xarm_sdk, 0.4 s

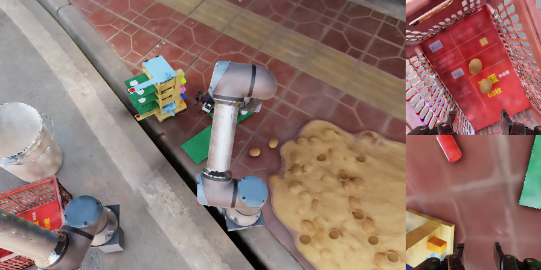R 645 -199 217, 14 45 -88, -78 -50 -38, 42. L 78 761 303, -6 -26 -96, 98 -21 0, 60. Camera -335 -2 1546, 51 -13 -85, -14 -99 6
right.set_servo_cartesian([644.5, -199.2, 217.2, -156.4, 16.2, -50.2])
right.set_gripper_position(408)
left.set_servo_cartesian([78.4, 760.9, 302.9, -180.0, 15.2, 77.7])
left.set_gripper_position(585)

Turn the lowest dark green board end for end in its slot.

right.set_servo_cartesian([578.6, -95.4, 251.4, -157.9, 54.9, -66.0])
right.set_gripper_position(117)
left.set_servo_cartesian([78.4, 761.0, 302.9, -180.0, 15.1, 77.7])
